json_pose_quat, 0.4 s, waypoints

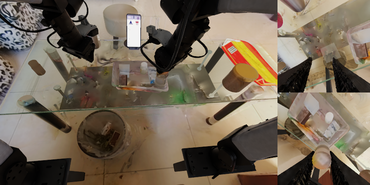R 287 -135 132, 17 17 -97, 62 -78 -2, 39. L 387 153 99, 20 -10 -98, -46 -89 0, 53. Camera -23 -9 458, 54 -8 -84, -8 -100 4
{"right": {"position": [0.287, -0.135, 0.132], "rotation": [0.051, -0.937, -0.327, -0.108], "gripper": 0.039}, "left": {"position": [0.387, 0.153, 0.099], "rotation": [0.024, 0.965, -0.237, 0.107], "gripper": 0.053}}

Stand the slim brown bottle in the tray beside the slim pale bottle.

{"right": {"position": [0.291, -0.128, 0.142], "rotation": [0.051, -0.930, -0.340, -0.131], "gripper": 0.029}, "left": {"position": [0.396, 0.291, 0.112], "rotation": [0.010, 0.986, -0.090, 0.141]}}
